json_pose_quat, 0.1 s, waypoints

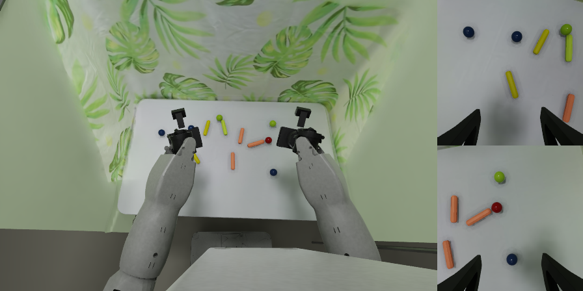R 488 -189 271, 48 -11 -87, -24 -97 0, 58. L 487 189 268, 48 11 -87, 24 -97 1, 58. Base. Head 0 66. Camera 159 63 984, 39 1 -92, 0 -100 -1
{"right": {"position": [0.488, -0.189, 0.271], "rotation": [0.028, 0.960, -0.115, 0.253], "gripper": 0.058}, "left": {"position": [0.487, 0.189, 0.268], "rotation": [0.027, -0.960, -0.119, -0.251], "gripper": 0.058}, "base": [0.000, 0.000, 0.000], "head": [0.000, 1.154]}

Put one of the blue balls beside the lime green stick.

{"right": {"position": [0.488, -0.190, 0.271], "rotation": [0.025, 0.959, -0.115, 0.257], "gripper": 0.059}, "left": {"position": [0.488, 0.188, 0.268], "rotation": [0.033, -0.959, -0.119, -0.255]}, "base": [0.010, 0.000, 0.000]}
